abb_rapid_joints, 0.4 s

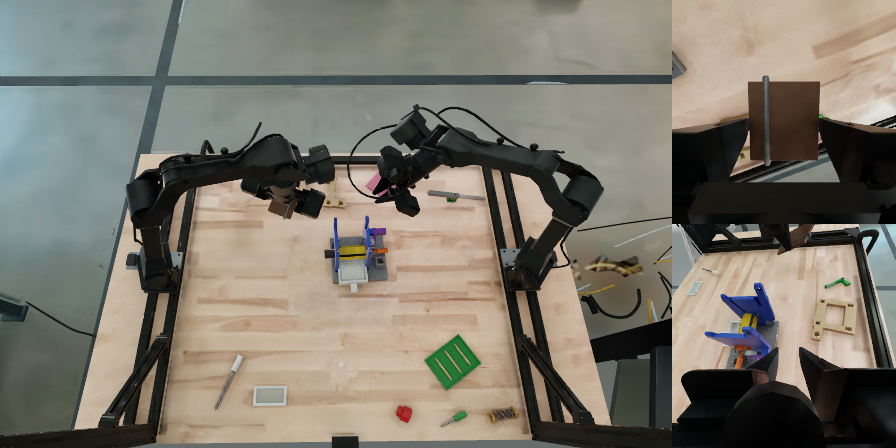R joints -39 99 71 -35 -34 -36, 177 -86 151, -19 65 -73, 98 15 -13, 23. L joints 21 109 97 -80 -14 -50, 157 146 162, 21 10 -97, 32 93 17, 59. Camera -302 28 1027, 42 -1 -91, 0 -100 1
T_ROB_R: MoveAbsJ [-38.9,99.0,71.2,-34.8,-34.4,-36.1], vmax, fine, tool0;
T_ROB_R: g_MoveTo 23.0;
T_ROB_L: MoveAbsJ [20.6,108.9,97.2,-80.0,-13.7,-50.4], vmax, fine, tool0;
T_ROB_L: g_MoveTo 59.3;

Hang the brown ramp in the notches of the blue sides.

T_ROB_R: g_MoveTo 23.1;
T_ROB_L: MoveAbsJ [18.0,109.8,101.1,-80.6,-14.6,-64.0], vmax, fine, tool0;
T_ROB_L: g_MoveTo 19.1;
